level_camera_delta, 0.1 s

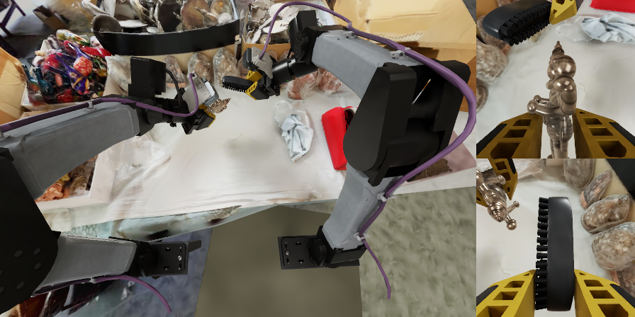R 40 424 404, -78 62 12, 2 -17 98, 30. L -75 443 324, 66 62 43, 47 11 -88, 25. Camera 568, 2 93 38, 100 -2 0

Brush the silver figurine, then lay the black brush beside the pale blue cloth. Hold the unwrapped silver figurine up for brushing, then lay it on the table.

R497489486497497508493 L514485498501508493489
